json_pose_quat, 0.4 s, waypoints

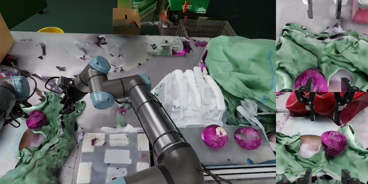R 600 355 175, -18 59 -79, 96 29 0, 52. L 554 492 180, 9 -30 -95, -96 -29 0, 51. Camera 149 21 902, 64 1 -77, 11 -99 8
{"right": {"position": [0.600, 0.355, 0.175], "rotation": [0.262, -0.563, -0.760, -0.192], "gripper": 0.052}, "left": {"position": [0.554, 0.492, 0.180], "rotation": [0.095, 0.794, -0.587, 0.126], "gripper": 0.051}}

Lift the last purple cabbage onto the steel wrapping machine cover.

{"right": {"position": [0.618, 0.440, 0.121], "rotation": [0.277, -0.524, -0.784, -0.182]}, "left": {"position": [0.564, 0.571, 0.128], "rotation": [0.086, 0.822, -0.548, 0.127], "gripper": 0.052}}
